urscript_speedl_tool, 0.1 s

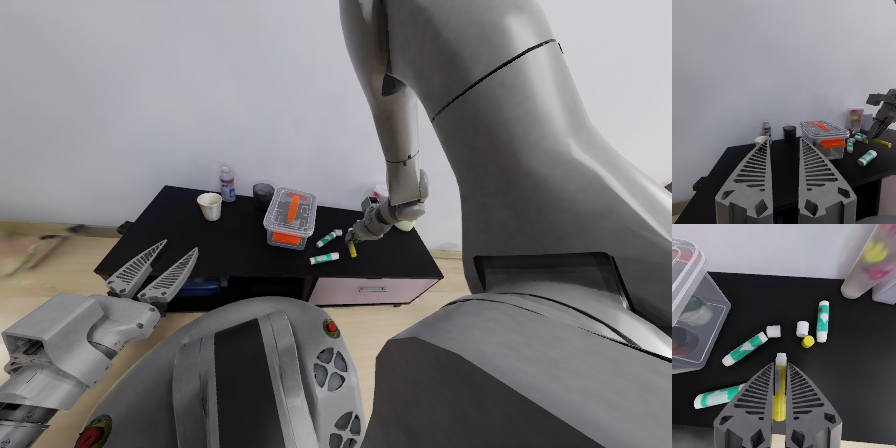R 218 529 502, -10 93 35, 97 2 23, 19. L -231 398 249, 8 6 100, 100 4 -8, 50. Base. Head -32 48. Camera 873, 20 66 73, 96 -28 0

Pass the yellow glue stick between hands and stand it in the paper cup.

speedl(in_tool([0.029, -0.101, -0.085, 0.21, -0.16, 0.55]), a=5) # right
rq_move(255) # right
speedl(in_tool([0.024, 0.074, 0.074, -0.33, 0.21, 0.07]), a=5) # left
rq_move(148) # left
set_base([0.000, 0.000, 0.00])
set_head([0.00, 0.00])
